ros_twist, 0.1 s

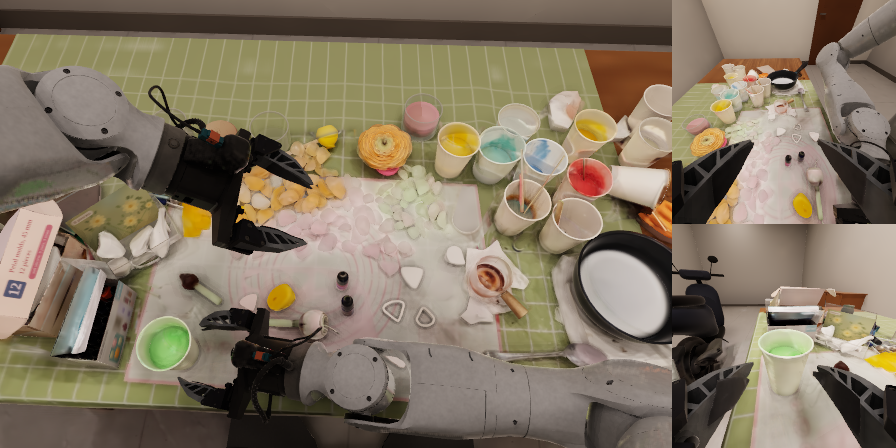R 228 220 72, 16 95 -26, 99 -17 0, 77. L 378 69 248, -4 -82 -57, -100 5 0, 78. Camera 119 14 748, 44 1 -90, 3 -100 0

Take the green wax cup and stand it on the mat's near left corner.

finished: true
